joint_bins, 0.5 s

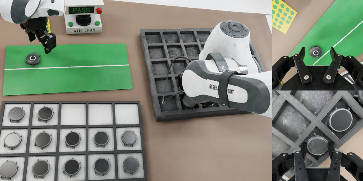R joints 1 -3 8 -142 0 138 52, 461 -324 46, 0 0 -100, -66 -75 0, 50. L joints -30 29 7 -94 -4 122 23, 641 174 62, 1 0 -100, -66 -75 -1, 70. Camera 3 -1 858, 51 -15 -85, -4 -99 15

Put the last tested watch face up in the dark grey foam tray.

128 129 128 129 128 127 128 176 131 128 128 107 127 148 132 205
